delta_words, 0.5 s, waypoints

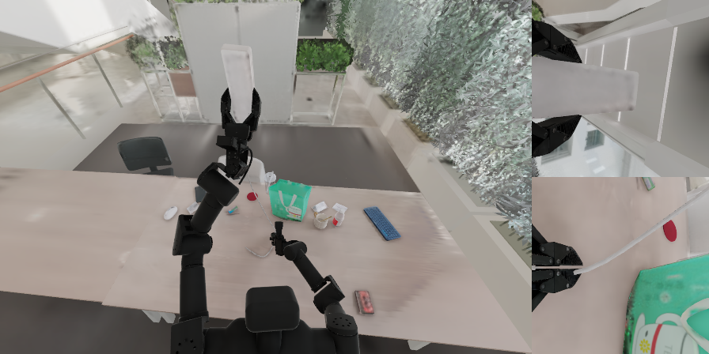R 54 1255 676, -13 72 68, 99 11 7, 5. L -75 252 626, 9 -75 66, 98 -4 -18, 76. Camera 1299, -1 71 70, 100 1 0

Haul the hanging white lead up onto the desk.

R right 68 up 18 near 43 tipnear 2 ccw 25 tipright 6 close 5 L left 161 down 128 near 7 tipnear 14 ccw 14 tipright 1 close 21
